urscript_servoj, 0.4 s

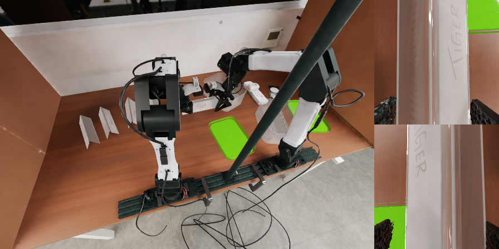R joints 22 103 81 -57 -29 -65, 315 -33 142, -2 52 -85, 100 1 -2, 75. L joints -14 101 83 -65 26 74, 319 93 153, -1 -46 -89, -100 0 1, 61. Camera -168 234 667, 59 -16 -79, -26 -96 0
servoj([0.3773, 1.7896, 1.4102, -0.9914, -0.5030, -1.1387]) # right
rq_move(42) # right
servoj([-0.2420, 1.7616, 1.4401, -1.1367, 0.4582, 1.2959]) # left
rq_move(82) # left

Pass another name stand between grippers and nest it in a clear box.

servoj([0.3964, 1.8280, 1.4428, -0.9818, -0.4832, -1.1254]) # right
rq_move(75) # right
rq_move(92) # left
